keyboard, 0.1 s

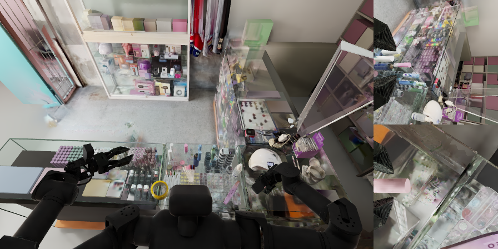R 466 1092 395, 6 100 5, -55 0 84, 39. L -289 768 456, 74 34 59, 62 0 -78, 39. Camera 1114, 0 77 64, 100 0 0

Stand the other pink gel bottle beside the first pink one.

R> f1 x4
